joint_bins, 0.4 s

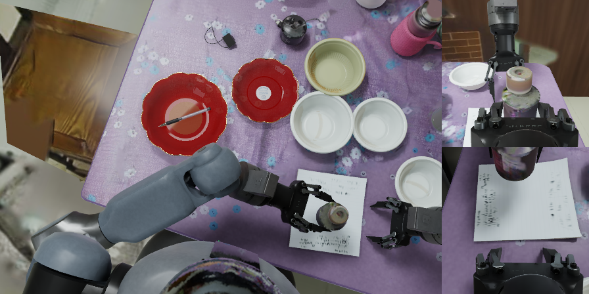R joints -76 17 22 111 2 -6 -67, 272 -294 11, -5 39 -92, 99 14 0, 68. L joints 58 -70 10 -118 8 35 55, 244 -184 103, 0 -88 -47, -100 0 0, 57. Camera 119 24 1186, 18 6 -98, 31 -95 0

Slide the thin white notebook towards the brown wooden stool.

131 124 122 127 131 128 132 166 128 128 128 128 128 128 128 40
